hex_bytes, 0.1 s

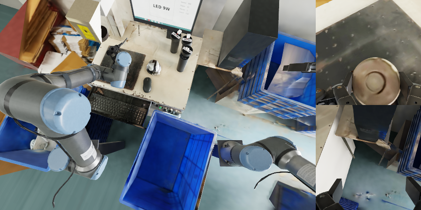R 545 447 263, 1 88 48, 100 -1 -2, 87. L -287 821 525, -37 82 44, 77 0 64, 68. Camera 868, 0 97 24, 100 0 0

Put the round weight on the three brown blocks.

80080080080080080000E7FF800808800800800B08
